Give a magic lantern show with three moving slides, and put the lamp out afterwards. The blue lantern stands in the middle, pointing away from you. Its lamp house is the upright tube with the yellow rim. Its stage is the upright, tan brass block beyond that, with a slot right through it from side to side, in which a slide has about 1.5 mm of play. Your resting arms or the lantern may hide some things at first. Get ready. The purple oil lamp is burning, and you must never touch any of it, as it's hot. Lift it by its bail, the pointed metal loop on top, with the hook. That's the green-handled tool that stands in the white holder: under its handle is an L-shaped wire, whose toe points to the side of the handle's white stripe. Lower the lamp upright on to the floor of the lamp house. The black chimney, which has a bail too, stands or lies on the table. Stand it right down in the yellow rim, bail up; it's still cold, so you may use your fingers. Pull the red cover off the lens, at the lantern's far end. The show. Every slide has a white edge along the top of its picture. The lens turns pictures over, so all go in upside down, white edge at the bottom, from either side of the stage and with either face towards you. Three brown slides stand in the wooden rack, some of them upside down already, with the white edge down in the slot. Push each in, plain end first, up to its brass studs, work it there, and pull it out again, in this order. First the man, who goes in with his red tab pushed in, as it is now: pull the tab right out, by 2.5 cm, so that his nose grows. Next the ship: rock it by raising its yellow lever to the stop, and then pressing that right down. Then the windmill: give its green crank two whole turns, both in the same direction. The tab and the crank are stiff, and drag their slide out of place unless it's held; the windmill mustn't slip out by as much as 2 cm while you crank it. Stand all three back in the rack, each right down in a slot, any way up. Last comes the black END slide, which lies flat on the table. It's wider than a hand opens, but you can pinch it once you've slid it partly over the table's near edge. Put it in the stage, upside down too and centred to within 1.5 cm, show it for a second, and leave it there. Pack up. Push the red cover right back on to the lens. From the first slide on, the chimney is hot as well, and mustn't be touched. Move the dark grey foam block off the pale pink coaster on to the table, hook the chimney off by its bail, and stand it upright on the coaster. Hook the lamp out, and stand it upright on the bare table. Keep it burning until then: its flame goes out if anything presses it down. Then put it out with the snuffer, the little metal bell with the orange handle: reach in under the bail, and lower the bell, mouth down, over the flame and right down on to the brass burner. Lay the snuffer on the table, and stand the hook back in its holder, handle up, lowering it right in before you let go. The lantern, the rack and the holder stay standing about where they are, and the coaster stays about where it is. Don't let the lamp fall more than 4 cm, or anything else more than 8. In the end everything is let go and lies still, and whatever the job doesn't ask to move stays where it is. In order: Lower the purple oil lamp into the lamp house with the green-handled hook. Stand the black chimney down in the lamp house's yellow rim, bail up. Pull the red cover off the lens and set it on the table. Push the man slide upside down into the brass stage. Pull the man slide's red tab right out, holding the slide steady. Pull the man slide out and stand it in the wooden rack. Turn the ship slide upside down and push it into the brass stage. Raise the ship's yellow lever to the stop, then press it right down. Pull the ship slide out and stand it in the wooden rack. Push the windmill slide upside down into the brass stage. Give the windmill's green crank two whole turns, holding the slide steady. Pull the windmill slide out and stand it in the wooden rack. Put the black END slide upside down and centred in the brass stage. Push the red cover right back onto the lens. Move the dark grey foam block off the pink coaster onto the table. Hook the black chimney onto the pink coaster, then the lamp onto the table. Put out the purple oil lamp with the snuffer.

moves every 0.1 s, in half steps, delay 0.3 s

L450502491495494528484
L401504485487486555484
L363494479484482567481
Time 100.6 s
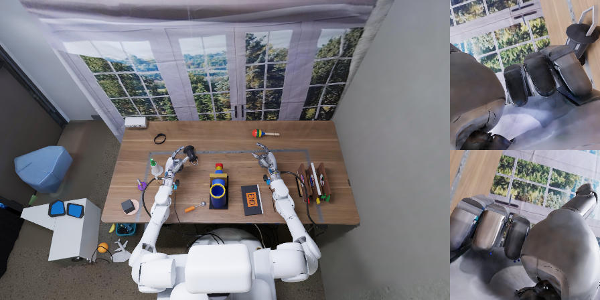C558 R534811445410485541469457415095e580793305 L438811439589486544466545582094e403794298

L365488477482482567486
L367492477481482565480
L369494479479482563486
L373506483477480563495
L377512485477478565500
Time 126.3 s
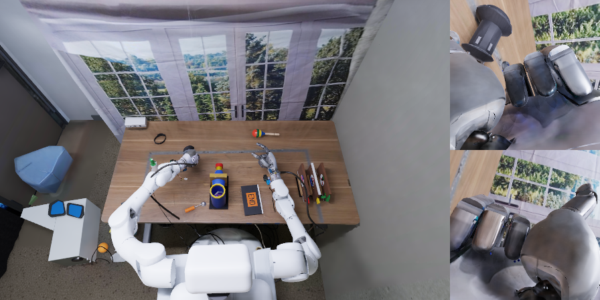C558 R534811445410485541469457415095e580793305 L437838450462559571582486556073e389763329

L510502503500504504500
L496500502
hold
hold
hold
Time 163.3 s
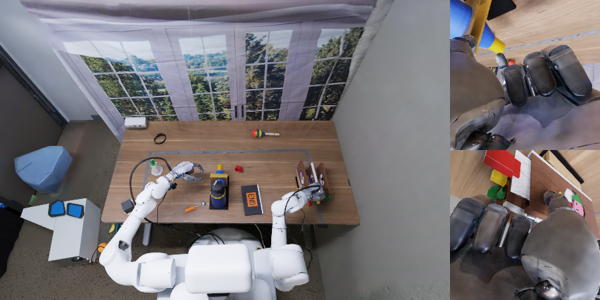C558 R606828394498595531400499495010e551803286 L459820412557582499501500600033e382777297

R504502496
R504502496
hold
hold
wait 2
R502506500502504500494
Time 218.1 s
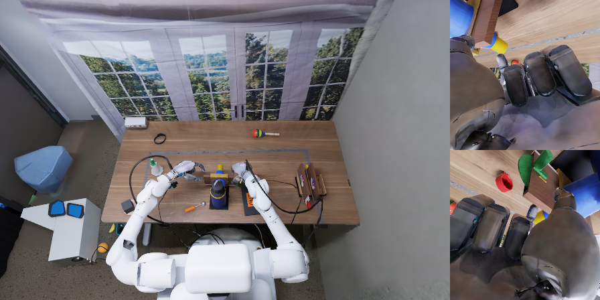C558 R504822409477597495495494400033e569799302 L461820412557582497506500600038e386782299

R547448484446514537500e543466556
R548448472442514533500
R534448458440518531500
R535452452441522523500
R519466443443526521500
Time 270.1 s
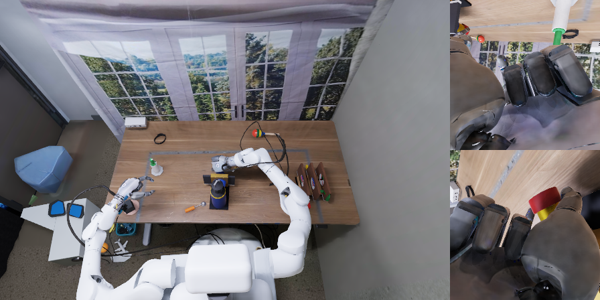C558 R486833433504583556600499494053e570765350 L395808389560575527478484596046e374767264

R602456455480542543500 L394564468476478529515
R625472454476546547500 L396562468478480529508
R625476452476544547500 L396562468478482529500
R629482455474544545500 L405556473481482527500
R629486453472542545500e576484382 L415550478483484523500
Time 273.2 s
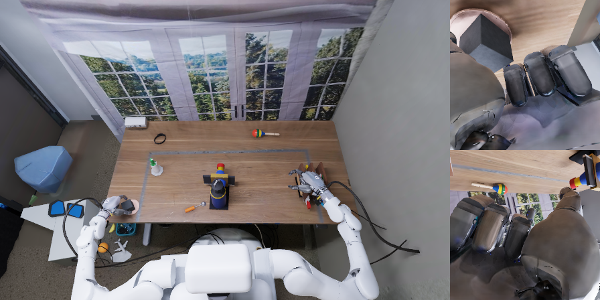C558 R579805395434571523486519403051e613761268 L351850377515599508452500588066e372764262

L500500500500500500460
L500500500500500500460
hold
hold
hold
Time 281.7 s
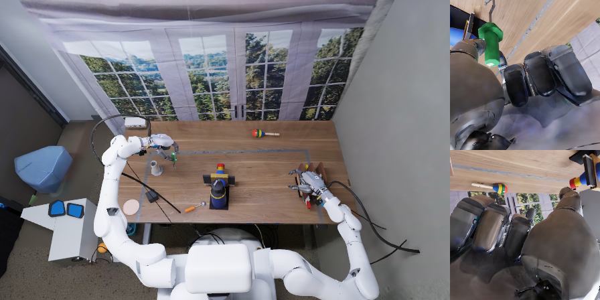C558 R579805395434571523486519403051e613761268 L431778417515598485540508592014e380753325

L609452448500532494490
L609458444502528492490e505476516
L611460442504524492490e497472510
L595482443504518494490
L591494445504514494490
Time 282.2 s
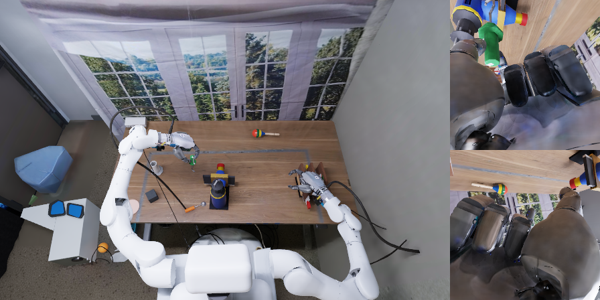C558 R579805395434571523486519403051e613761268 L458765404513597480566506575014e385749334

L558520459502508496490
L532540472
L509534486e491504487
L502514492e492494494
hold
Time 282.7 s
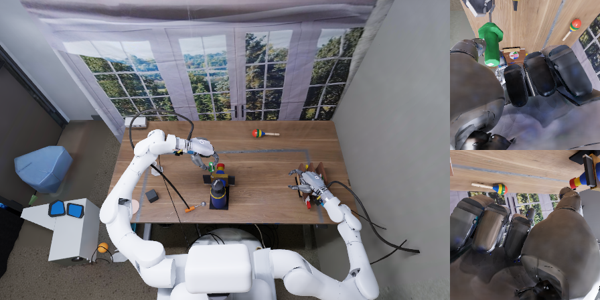C558 R579805395434571523486519403051e613761268 L478762393516597483575499566014e385748334

hold
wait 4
L506500492500498500490
L513500487
L513502481502498500490
L513504483502496500490
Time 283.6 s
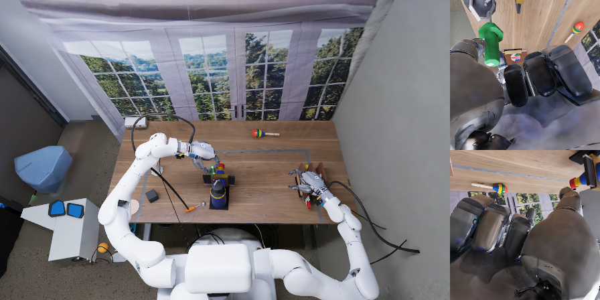C558 R579805395434571523486519403051e613761268 L479765392516597482575500566014e384748333

L513504481
L513502481502496498490
L509496486
L505492490
L502484496
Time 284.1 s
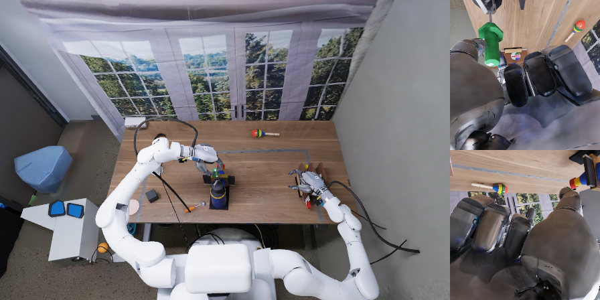C558 R579805395434571523486519403051e613761268 L483765387517597484573498568014e382748330

L500480498
L500476502
L500476502
L500470502
L500464502
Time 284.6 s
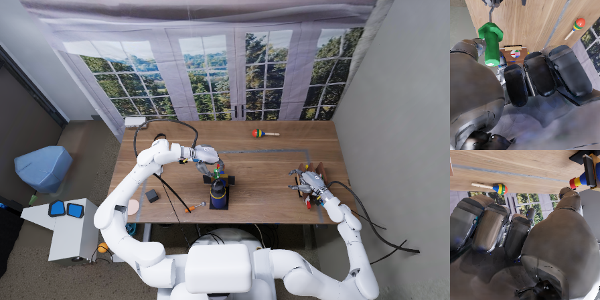C558 R579805395434571523486519403051e613761268 L484762385518597484572498569014e381748329

L500456502
L500452502
L500468504
L500486504
hold
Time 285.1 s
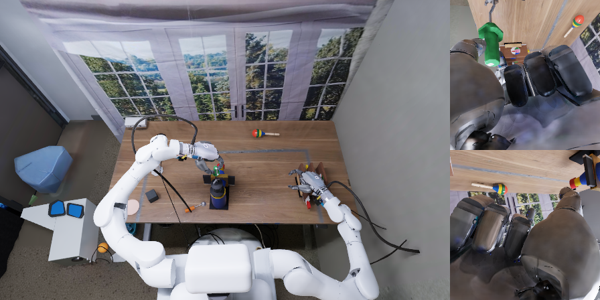C558 R579805395434571523486519403051e613761268 L484754385518597484573498569014e382745331

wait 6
L486496501500490500490
L472494501500482500490
L456494500500488500490
L448496499
L438496503500488502490
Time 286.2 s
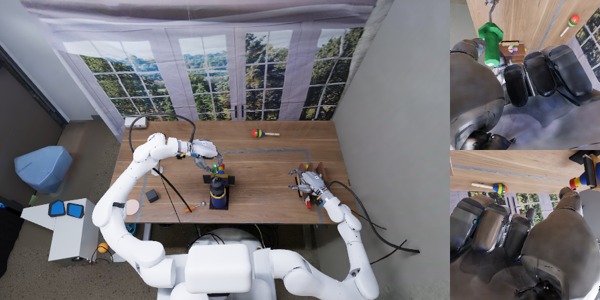C558 R579805395434571523486519403051e613761268 L483751386518597485571498571014e381743331

L430494504500478502490
L424498502500476500490
L420504502500476500490
L418512500500476502490
L418514498500476502490
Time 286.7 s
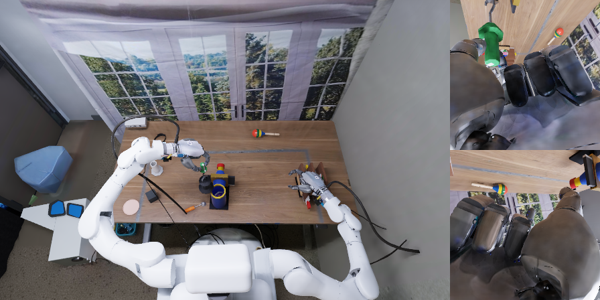C558 R579805395434571523486519403051e613761268 L468748386520597488560498580014e372738318

L418520498498476502490e484478417
L418524498498476504490e496520432
L420530496498476502490
L414530495498474500490e503588450
L406536495498472500490e508616458
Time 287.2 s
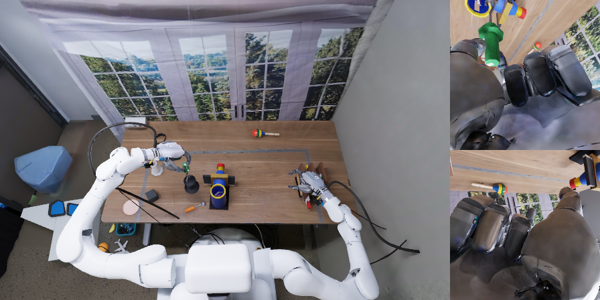C558 R579805395434571523486519403051e613761268 L449749387522597493543497590014e365732298

L414528495498472494490
L426524496500476496490
L428528494500478498490
L430532494500478498490
L430532494500478498490
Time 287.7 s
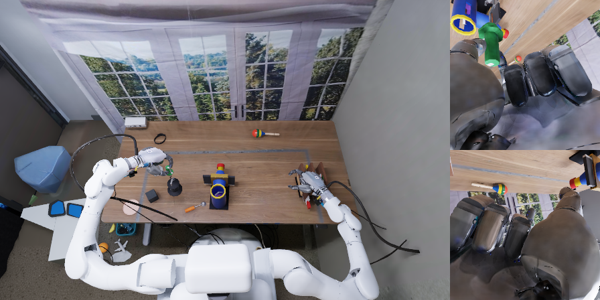C558 R579805395434571523486519403051e613761268 L428756387522597497523498597014e366750288

L430534494500478498490
L428534494500478498490e507520450
L428536492500478498490e507512450
L426540492498478500490
L428542490498478500490
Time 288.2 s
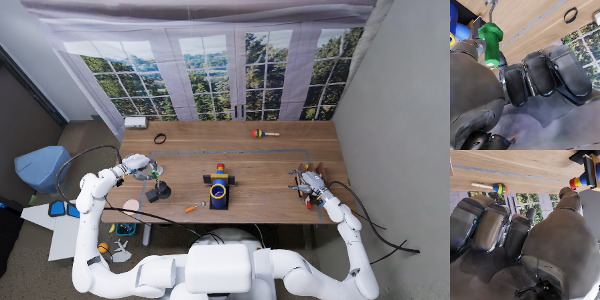C558 R579805395434571523486519403051e613761268 L410763386523597502503497600014e370761279

L430538492500478500490
L430538492500478498490
L430538492500478498490e510510464
L430538492500480500490e510508466
L431540488498480500490
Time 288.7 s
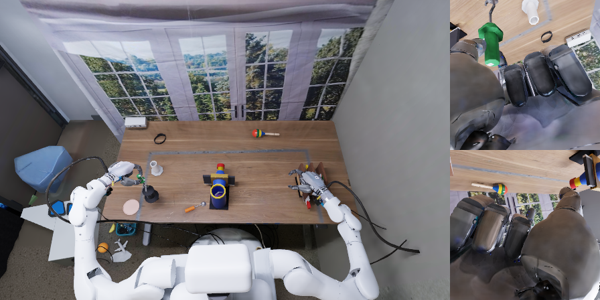C558 R579805395434571523486519403051e613761268 L394772385522597506486497599014e372766270

L431540488500478500490
L430538490500478500490
L434538491500480498490
L436536491500480498490
L442538491500480500490
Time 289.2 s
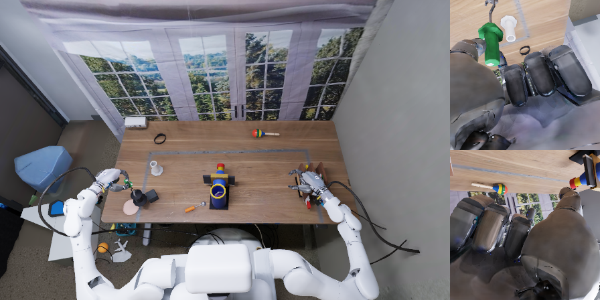C558 R579805395434571523486519403051e613761268 L374782383521597511465497594014e375770262

L448538491500480500490
L460538492500486498490
L470538492500492498490
L480538495
L488538497
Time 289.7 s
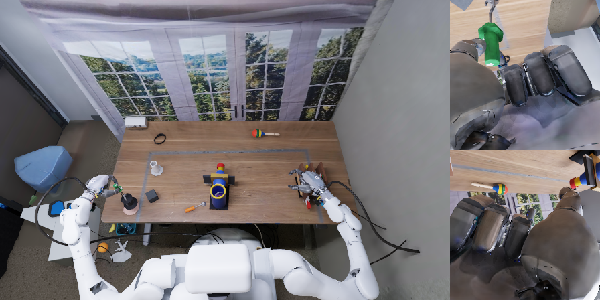C558 R579805395434571523486519403051e613761268 L359791381519597515450496586014e379773258

L496536498
L500534498
L502530500
L502526500
L504522498
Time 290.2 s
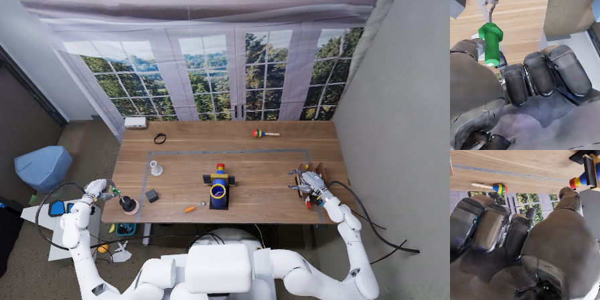C558 R579805395434571523486519403051e613761268 L354799380519597516447496585014e380775257

L504518498
L504512498
L502508498
L502506500
L502506500
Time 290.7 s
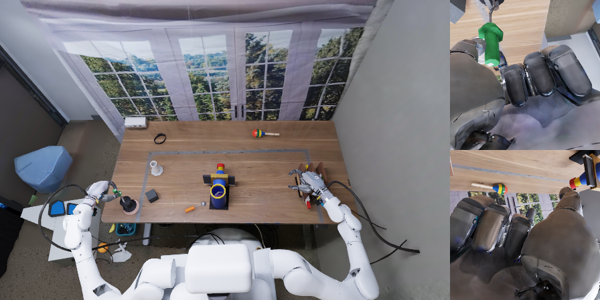C558 R579805395434571523486519403051e613761268 L354803380519597516447496585014e381776257

L504504500
L504502500
L502502500
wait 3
L484500491
L471500482
L461486480
L463472482
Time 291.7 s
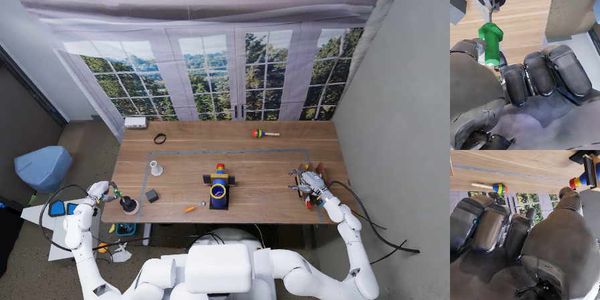C558 R579805395434571523486519403051e613761268 L355804380519597515448497585014e381776257

L488444491500506502490
L512422499500512500490
L559422513502528500490
L595436521502540500490
L617452524502546498490
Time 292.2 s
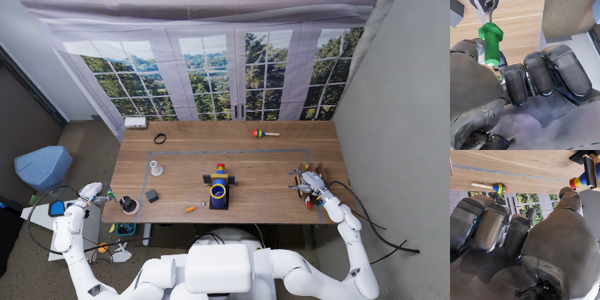C558 R579805395434571523486519403051e613761268 L350797376520597514450498587014e378772258

L621460524504546498490
L623472524504544498490
L627478525504542498490
L631486523504542498490
L633490521506542498490
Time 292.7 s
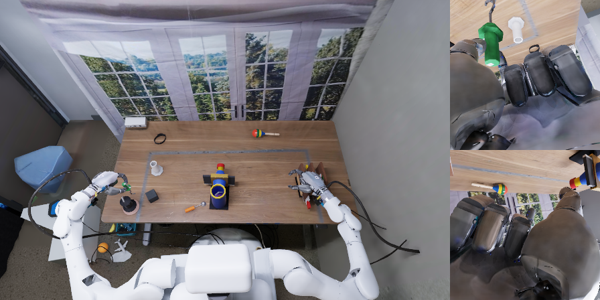C558 R579805395434571523486519403051e613761268 L373784380526596509480496598014e373766264

L631496519506540498490
L633500519506538500490
L633504517506538500490
L635504515506538500490
L633506513504536502490
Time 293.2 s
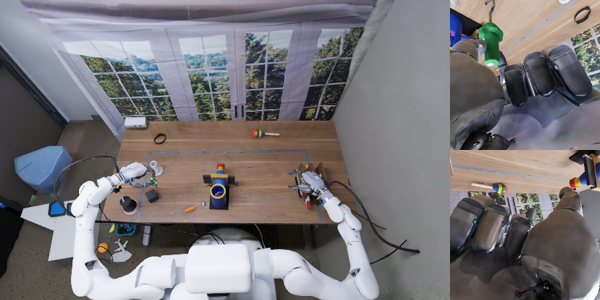C558 R579805395434571523486519403051e613761268 L405781386530595503516492598014e370761276

L636506511504538504490
L636504509502540506490
L638496509502540506490e546534617
L642484509502542504490
L644478508500544504490
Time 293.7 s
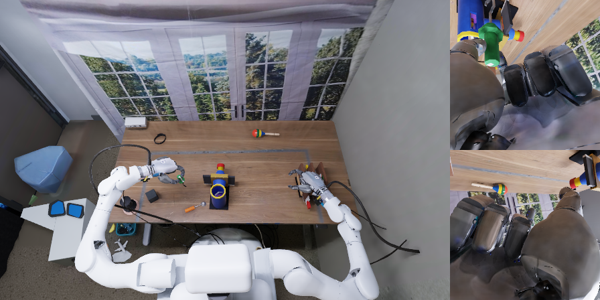C558 R579805395434571523486519403051e613761268 L441784389528596496549489587014e371758296

L636476505498544506490
L628476503496544508490
L582500502498528506490
L536526504500510502490
L506524504e498494502
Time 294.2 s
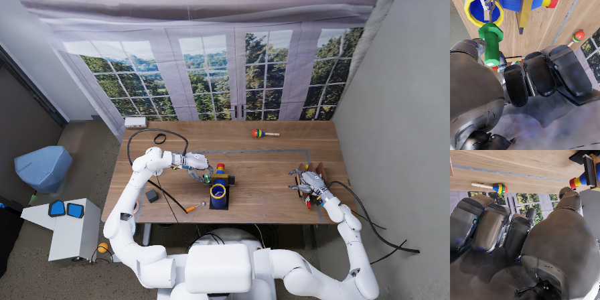C558 R579805395434571523486519403051e613761268 L474783389519597484577496563014e386764324

L502508500e494490502
hold
L500496500
L500496500
L500496500
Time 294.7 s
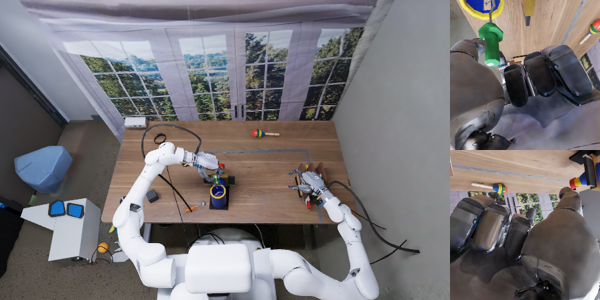C558 R579805395434571523486519403051e613761268 L481787390515597482582498557014e393763333

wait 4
L500516500
L500536500500500498490
L498546500
L500542498
L502536498
L502536498
L500536498
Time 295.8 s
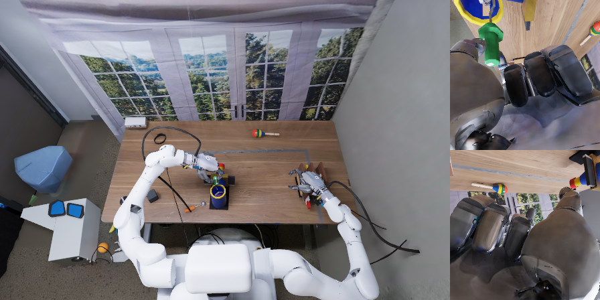C558 R579805395434571523486519403051e613761268 L481791390516597483582496557014e393764332

L500536496
L502524496
L502512496
L502504498
L500504498
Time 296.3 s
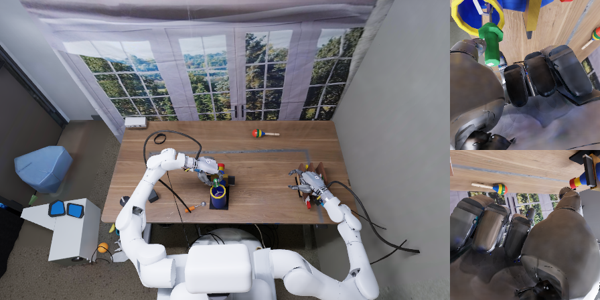C558 R579805395434571523486519403051e613761268 L481799390516597483582496557014e394767331

L500504498
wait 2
L504502492
L509500484
L511498481
L511498481
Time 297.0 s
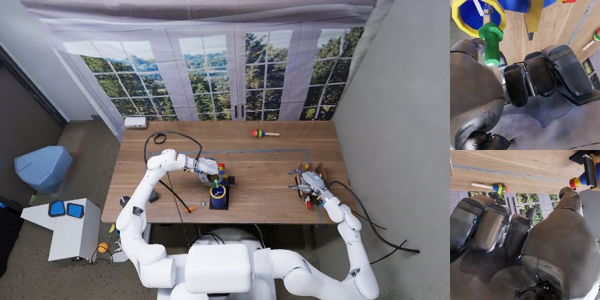C558 R579805395434571523486519403051e613761268 L481800390516597482582497557014e395768330

L507490488
L500484494
L498478500
L498476502
L498470504
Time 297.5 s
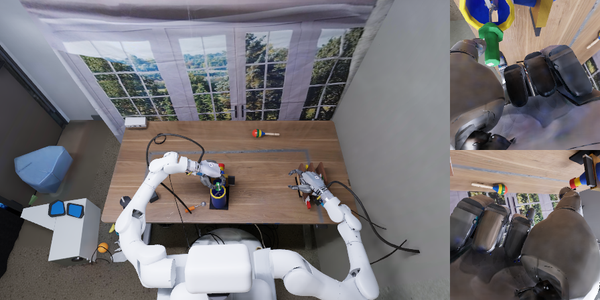C558 R579805395434571523486519403051e613761268 L484800386516597482582497556014e393769328

L498466504
L498456504
L498450504
L498448506
L498448504
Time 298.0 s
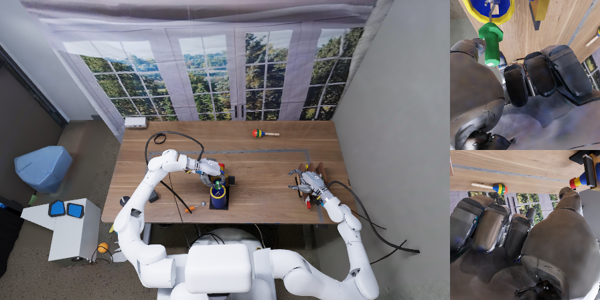C558 R579805395434571523486519403051e613761268 L484794385516597481582497557014e392767329

L498448504
L498448504
L498448504
L498448504e487464511
L498448504e485460511
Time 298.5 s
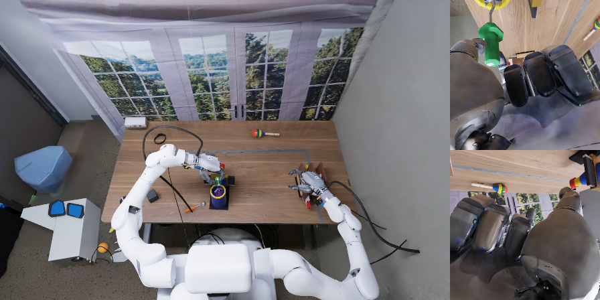C558 R579805395434571523486519403051e613761268 L484782385516597481582497557014e391763331

L498450504
L500450502
L498450502
L498450502
L500450502e487456509
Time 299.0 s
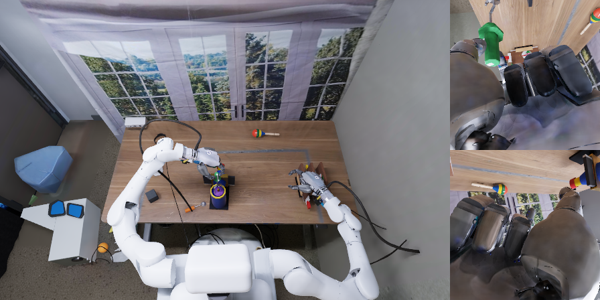C558 R579805395434571523486519403051e613761268 L484770386517597481582497557014e389756334

L500466502e488464505
L496488502
hold
hold
hold
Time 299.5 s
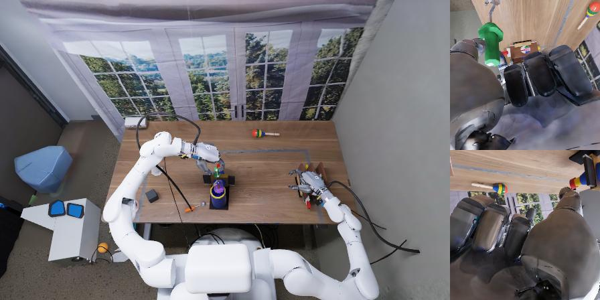C558 R579805395434571523486519403051e613761268 L484761386517597482582497557014e388749336

hold
hold
hold
hold
hold
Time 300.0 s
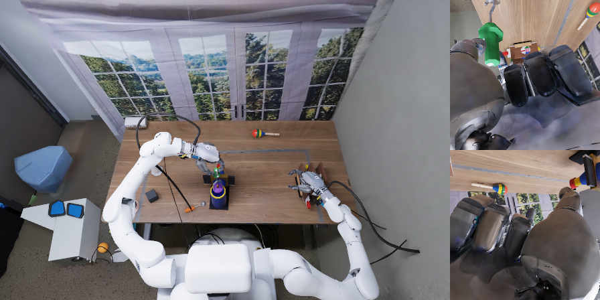C558 R579805395434571523486519403051e613761268 L484761386516597482582497557014e388749336

hold
L490494503500488500490
L480488505500474500490
L468488506502482500490
L462490504
L457492510500486500490
L451494513500472500490
L447506511500468502490
L445518509500468502490
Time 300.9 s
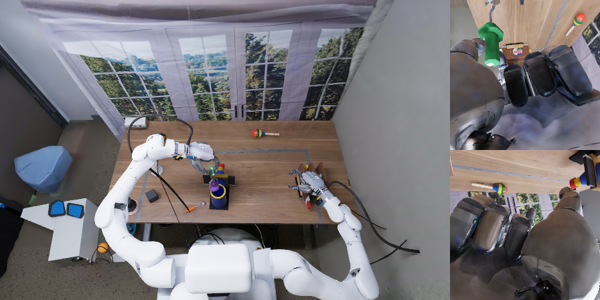C558 R579805395434571523486519403051e613761268 L478758387519597484575496566014e381747329

L447530509500468502490
L449538509498468502490
L454546508498468502490
L456550508498466502490
L458554508498468502490
